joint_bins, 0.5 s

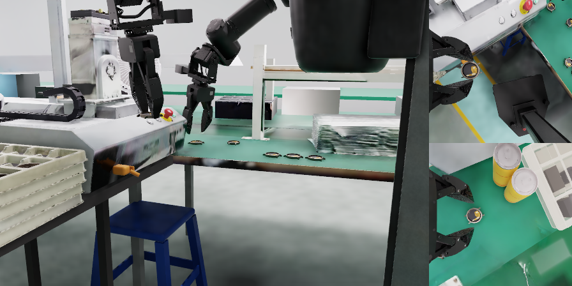R joints -94 -14 132 -62 -163 23 -38, 556 -119 45, 21 -3 -98, -11 -99 1, 59. L joints -8 95 -25 -140 10 32 -59, 302 293 171, 2 -19 -98, -97 23 -7, 43. Camera -342 827 277, 64 -74 -21, -76 -65 0

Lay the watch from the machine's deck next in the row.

128 128 128 128 128 128 128 164 80 51 70 178 90 81 117 86
